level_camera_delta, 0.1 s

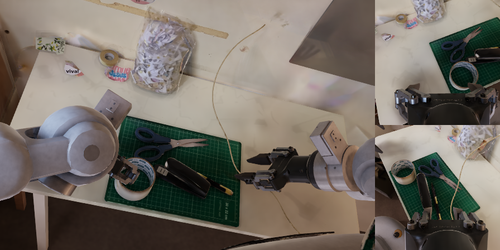R 322 719 388, -42 84 36, 60 -4 80, 46. L 40 726 376, 18 89 43, 89 4 -46, 102. Camera 846, 23 81 54, 96 -27 0

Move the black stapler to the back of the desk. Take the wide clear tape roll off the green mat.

R483512498495490492499 L510508500494506504500
